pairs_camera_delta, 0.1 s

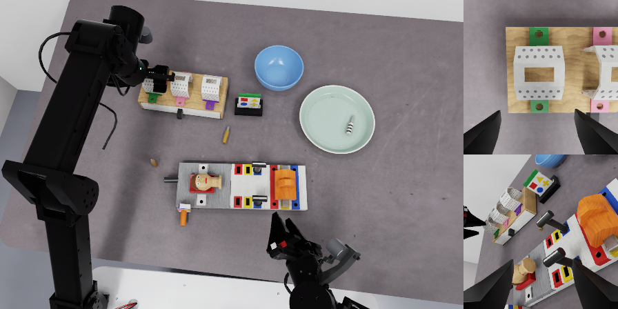R 103 136 611, -27 -73 63, 61 38 70, 52. L -210 -170 737, 2 6 100, 99 13 -3, 63. Camera 763, 0 -31 -95

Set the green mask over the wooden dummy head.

R: position x=+0 y=+0 z=+0 rotation rx=-0.1 ry=+0.1 rz=-0.1 grip=-1 | L: position x=+2 y=+0 z=+2 rotation rx=+0.1 ry=+0.5 rz=+0.3 grip=-1
